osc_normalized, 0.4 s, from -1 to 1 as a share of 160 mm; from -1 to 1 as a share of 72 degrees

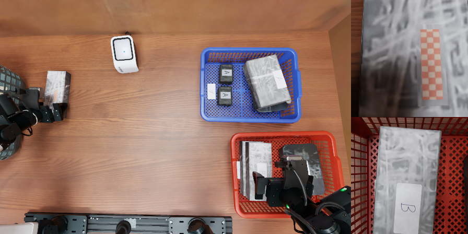R 204 -463 146, 37 2 -93, 3 -100 -1, 97. L 443 325 24, 55 -3 -83, -4 -100 1, 97. Camera 305 -196 699, 13 4 -99, 1 -100 -4

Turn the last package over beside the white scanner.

[0.000, 0.000, 0.000, 0.000, 0.000, 0.000, -1.00, 0.001, 0.000, 0.006, 0.000, 0.000, 0.000, -1.00]
